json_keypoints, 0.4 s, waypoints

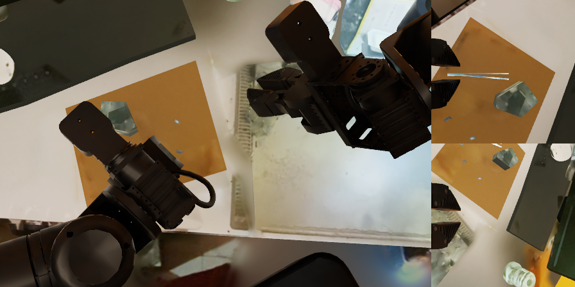R 396 -169 104, 54 20 -82, 35 -94 0, 17. L 379 44 24, 24 8 -97, 34 -94 1, 20. Camera 174 23 750, 27 -14 -95, -46 -89 0
{"right": {"points": [331.3, -192.5, 201.8, 389.9, -151.3, 103.7, 402.8, -186.3, 103.8]}, "left": {"points": [350.5, 34.9, 139.9, 386.1, 25.8, 23.9, 372.7, 63.1, 23.7]}}

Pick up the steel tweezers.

{"right": {"points": [331.0, -166.0, 196.5, 389.9, -125.4, 98.4, 402.3, -159.1, 98.5]}, "left": {"points": [317.1, 48.4, 151.7, 372.9, 29.2, 45.3, 364.7, 68.6, 41.6]}}
